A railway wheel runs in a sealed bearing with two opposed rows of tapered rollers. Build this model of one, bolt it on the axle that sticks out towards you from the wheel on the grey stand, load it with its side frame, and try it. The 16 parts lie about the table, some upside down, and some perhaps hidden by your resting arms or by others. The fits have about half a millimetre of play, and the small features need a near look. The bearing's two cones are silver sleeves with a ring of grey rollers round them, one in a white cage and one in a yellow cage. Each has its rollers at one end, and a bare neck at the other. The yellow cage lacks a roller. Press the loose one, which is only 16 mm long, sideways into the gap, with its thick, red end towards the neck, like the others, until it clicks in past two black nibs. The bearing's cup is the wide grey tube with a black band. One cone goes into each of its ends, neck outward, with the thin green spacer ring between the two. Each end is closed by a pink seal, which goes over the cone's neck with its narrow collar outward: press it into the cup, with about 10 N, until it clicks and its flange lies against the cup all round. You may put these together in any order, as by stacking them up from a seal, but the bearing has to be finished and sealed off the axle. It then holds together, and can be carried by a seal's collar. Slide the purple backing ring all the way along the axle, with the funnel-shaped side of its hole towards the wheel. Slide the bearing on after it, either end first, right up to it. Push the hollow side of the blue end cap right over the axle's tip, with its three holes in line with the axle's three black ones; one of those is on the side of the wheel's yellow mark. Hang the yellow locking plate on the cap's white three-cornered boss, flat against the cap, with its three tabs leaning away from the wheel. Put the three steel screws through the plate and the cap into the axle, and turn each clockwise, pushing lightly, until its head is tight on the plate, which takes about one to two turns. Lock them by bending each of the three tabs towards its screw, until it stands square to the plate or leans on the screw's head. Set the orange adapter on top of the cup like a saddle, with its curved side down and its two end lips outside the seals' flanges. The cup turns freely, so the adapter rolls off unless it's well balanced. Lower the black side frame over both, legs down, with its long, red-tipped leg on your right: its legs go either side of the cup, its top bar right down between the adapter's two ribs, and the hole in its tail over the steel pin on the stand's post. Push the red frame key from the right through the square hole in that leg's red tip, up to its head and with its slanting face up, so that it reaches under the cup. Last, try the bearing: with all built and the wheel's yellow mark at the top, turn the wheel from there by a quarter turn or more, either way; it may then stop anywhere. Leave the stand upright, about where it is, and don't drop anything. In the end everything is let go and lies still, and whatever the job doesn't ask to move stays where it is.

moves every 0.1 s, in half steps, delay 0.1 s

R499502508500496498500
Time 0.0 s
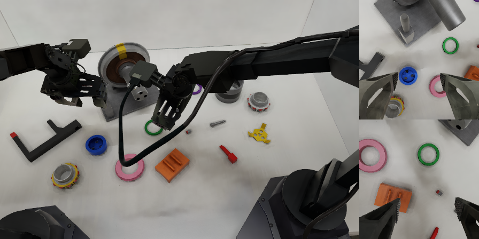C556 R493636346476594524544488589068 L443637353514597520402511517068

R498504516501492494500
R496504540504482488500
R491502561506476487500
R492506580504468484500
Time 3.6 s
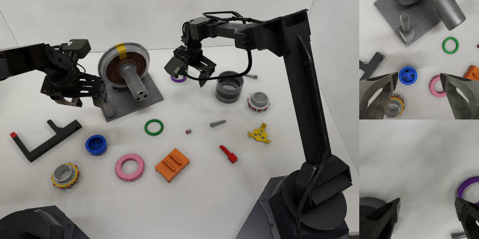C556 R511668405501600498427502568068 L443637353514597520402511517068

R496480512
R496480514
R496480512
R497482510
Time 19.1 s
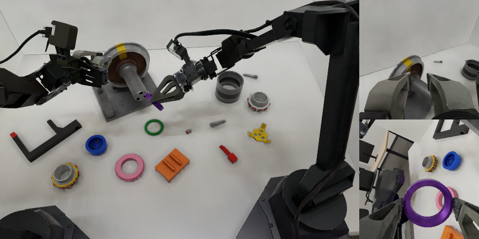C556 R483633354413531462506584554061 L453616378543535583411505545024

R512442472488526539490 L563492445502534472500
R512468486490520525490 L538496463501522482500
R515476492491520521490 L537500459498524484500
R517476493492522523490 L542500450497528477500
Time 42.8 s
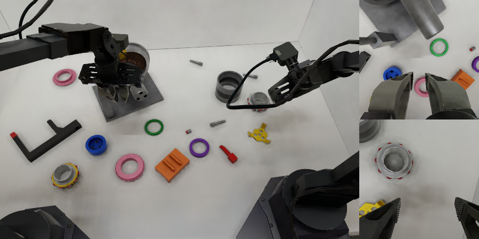C556 R580650375511588547590471533067 L459637358502600506401502512019

R465528493502480502500 L445498488500492500500
R462528486500480502500 L448500482500492502500
R456530485501476504500 L443500475500494502500
R446534484501472504500 L430496471500492500500
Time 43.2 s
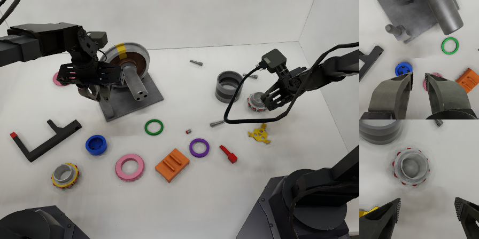C556 R573654375503587550585472544067 L448634355502600508400502506019

R462526484501480504500 L444502479498492500500
R461524480501478506500 L449506474498492500500
R453528475499476508500 L447506466500492502500
R442532471499470508500 L435502460500490502500
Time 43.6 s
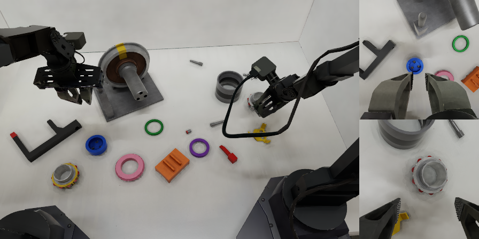C556 R565659374492585552579474556067 L437631350502599511400502501019

R458522473499478504500 L452506472498492502500
R458522471499480506500 L453510466498492502500
R453524466499478508500 L448512458498492502500
R443526461498474510500 L437510448500490502500
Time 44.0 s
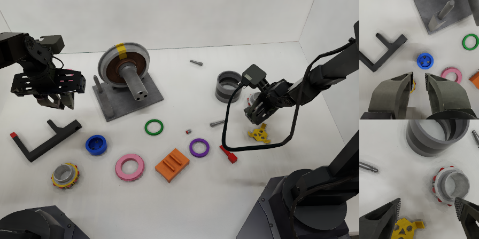C556 R558662372483584551572476564067 L429629346500599514400501496019

R458518467499480508500 L457512463498492500500
R453520461498478510500 L463514462498492500500
R445522449498474514500 L463518454496492499500
R445520449498474512500 L460518456496492501500
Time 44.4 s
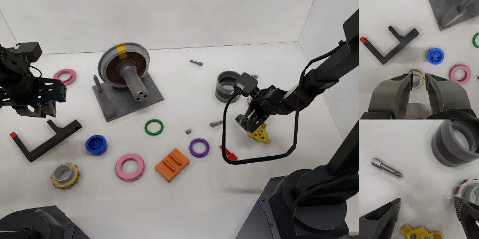C556 R548665367469582548564481575067 L419628337499599517401500490019

R442518443496472514500 L471518465496494499500
R439516436496472516500 L484518475496496499500
R445516437496474516500 L489518480494498499500
R447512433493474517500 L494518487494498499500
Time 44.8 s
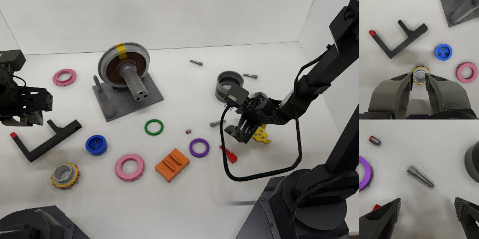C556 R537668360455579541553486584067 L414628333497598519401499486019

R448508429493474517500 L499518494494500499500
R452506432493476517500 L503520496492500499500
R469504449494484511500 L503520496492500499500
R477502454495488509500 L502520498492500497500
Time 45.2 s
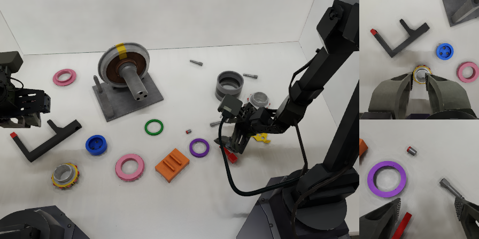C556 R530668353444575534543492590067 L414628332497598519401499486019

R479502452495488509500 L503520496492500497500
R477502450495488509500 L502516498494500499500
R483500455495490507500 L500510498
R486500461495490505500 L500504500
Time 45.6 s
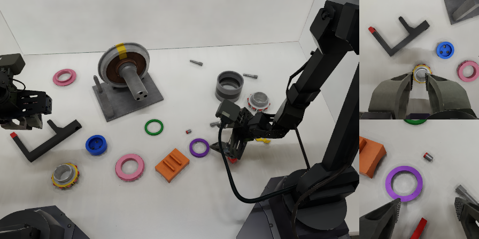C556 R526668348438572530538496592067 L414630332497599517401500486019

R489500464495492503500
R494500471495494503500
R495500469495494503500
R495500469495494503500
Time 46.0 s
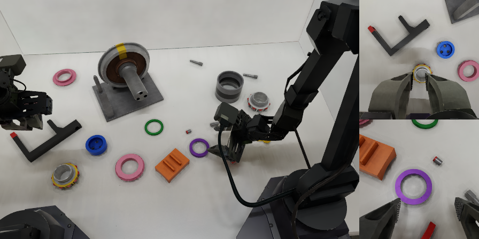C556 R524668345435571527535497594067 L414631332497599516401499486019

R495500467495494503500
R495500467495494503500
R496500471496496501500
R500500476
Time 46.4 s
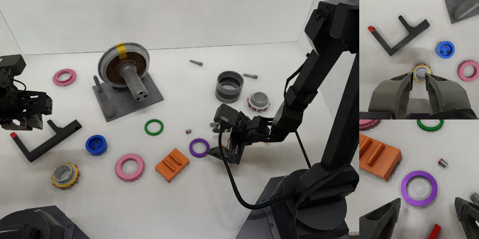C556 R523668344433570525533498594067 L414631332497599516401499486019

R502502476
R501502478
R503502480
R503500480
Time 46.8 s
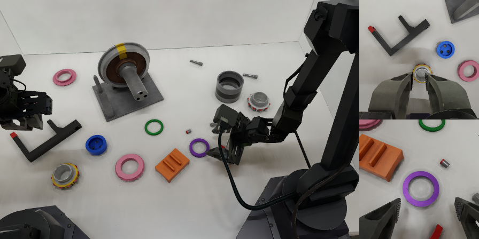C556 R523668343433570524533499594067 L414631332497599516401499486019

R502500486
R500500490
R501498496
hold
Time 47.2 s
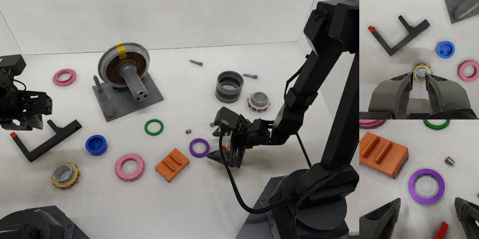C556 R523668341433570523532500595067 L414631332497599516401499486019

hold
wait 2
R493508505500504502500
R487516506500508502500
R483520507500508502500
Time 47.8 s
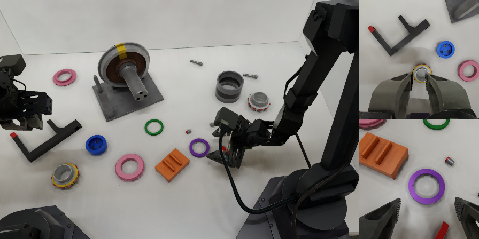C556 R523669341433570524533500594067 L414631332497599516401499486019

R485518504498506500500
R489514508
R488514512
R486514514502502500500
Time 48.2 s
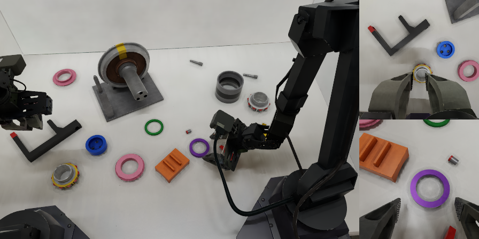C556 R520672340434570525537501593067 L414631332497599516401499486019

R486514514
R486514510
R490510511
R493504509
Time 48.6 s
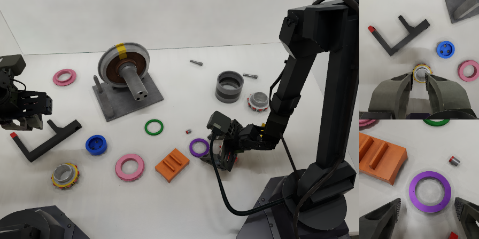C556 R519673341434571526537501593067 L414631332497599516401499486019

R495502509
R495502507
R497502508
R497502510
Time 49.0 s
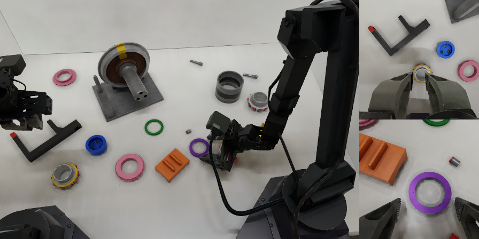C556 R519674341434570526537501593067 L414631332497599516401499486019

R497500508
hold
hold
hold
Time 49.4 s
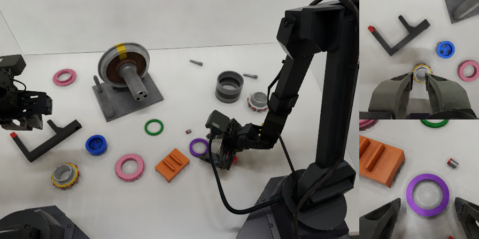C556 R518674342434570526537501593067 L414631332497599516401499486019

hold
R498504500
R496506501
R491510503
R489510506
R491508505
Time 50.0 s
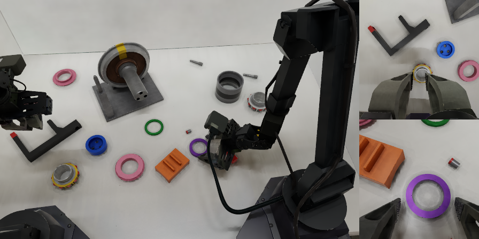C556 R517675343434570526537501593067 L414631332497599516401499486019

R491508505502502502500
R489508504
R489508504
R491506505
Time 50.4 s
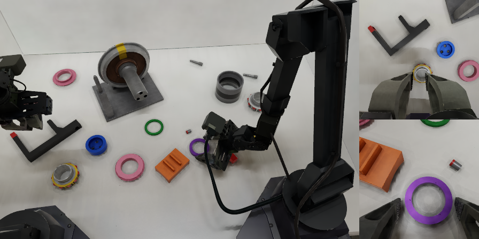C556 R516677343434570526538501593067 L414631332497599516401499486019

R493506503
R495502503
hold
hold
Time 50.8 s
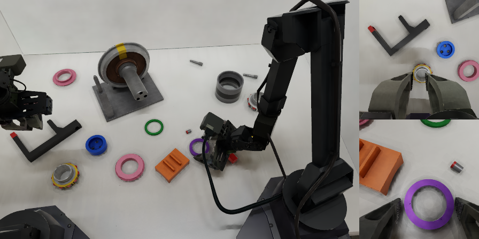C556 R515677344433570527538501593067 L414631332497599516401499486019

hold
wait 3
R500500500500500500460
R500500500500500498460
R500500498500500500460
